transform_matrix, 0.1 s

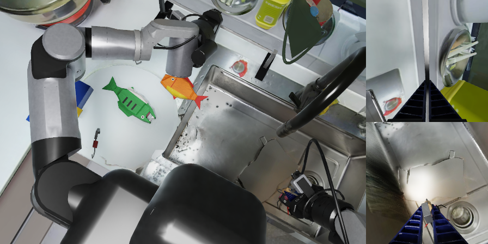R 259 -291 144, 14 47 -87, 91 -41 -8, 17. L 590 154 306, 71 -1 -70, 70 -1 71, 7. Camera 116 23 1203, 17 9 -98, 47 -88 0
right matrix: 0.398 0.907 0.136 0.259 0.780 -0.413 0.470 -0.291 0.483 -0.081 -0.872 0.144; gripper: 0.017
left matrix: 0.018 0.704 0.709 0.590 1.000 -0.013 -0.012 0.154 0.000 0.710 -0.705 0.306; gripper: 0.007

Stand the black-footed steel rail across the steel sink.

right matrix: 0.398 0.907 0.135 0.259 0.780 -0.412 0.471 -0.290 0.484 -0.082 -0.871 0.144; gripper: 0.000
left matrix: 0.025 0.705 0.709 0.584 1.000 -0.017 -0.019 0.155 -0.002 0.709 -0.705 0.315; gripper: 0.000
